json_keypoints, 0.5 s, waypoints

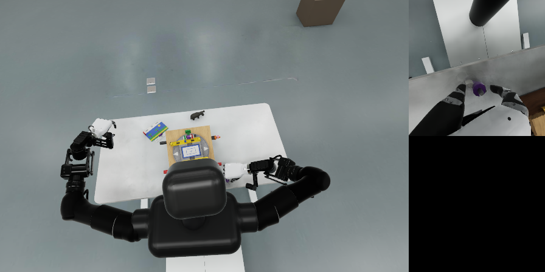R 233 -176 23, -14 21 -97, 19 96 18, 37, tips -3 139 201, -2 177 211, -20 118 166, -41 123 160, -62 131 156. L 512 416 175, 27 -25 -93, 93 -20 32, 31, tips 13 118 202, 14 169 216, 27 115 170, 49 119 164, 70 124 158. Camera -108 -35 1151, 49 -3 -87, -8 -100 -1
{"right": {"points": [249.0, -201.8, 138.7, 227.1, -203.8, 17.4, 238.0, -149.0, 27.8], "thumb": [-3.2, 138.6, 200.5], "index": [-1.9, 177.4, 211.2], "middle": [-19.5, 118.0, 166.2], "ring": [-41.2, 123.4, 160.2], "little": [-62.4, 131.0, 156.1]}, "left": {"points": [479.2, 445.6, 286.3, 535.3, 410.5, 183.0, 487.9, 420.6, 166.5], "thumb": [13.3, 117.6, 201.7], "index": [14.2, 168.6, 215.7], "middle": [26.8, 115.4, 169.8], "ring": [48.8, 119.4, 163.8], "little": [70.2, 124.5, 157.8]}}

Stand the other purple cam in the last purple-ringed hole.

{"right": {"points": [248.8, -201.0, 137.6, 230.4, -185.9, 19.6, 234.2, -166.6, 23.2], "thumb": [-3.3, 145.1, 196.2], "index": [-3.4, 165.9, 211.3], "middle": [-19.5, 118.0, 166.1]}, "left": {"points": [479.4, 445.7, 286.4, 534.7, 410.7, 182.8, 488.4, 420.6, 166.7], "thumb": [13.3, 118.1, 201.5], "index": [14.1, 169.3, 215.7], "ring": [48.7, 119.4, 163.7]}}
